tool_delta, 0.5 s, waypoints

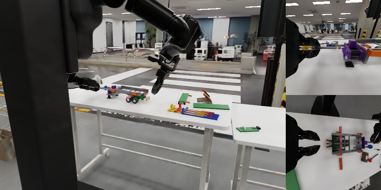R 76 327 1242, -36 91 21, 50 0 86, 19. L -337 358 1477, 45 42 79, -20 91 -37, 11. Camera 412, 0 27 96, 100 0 0

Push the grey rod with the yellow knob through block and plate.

R500500500500500500501 L508502502499500501489
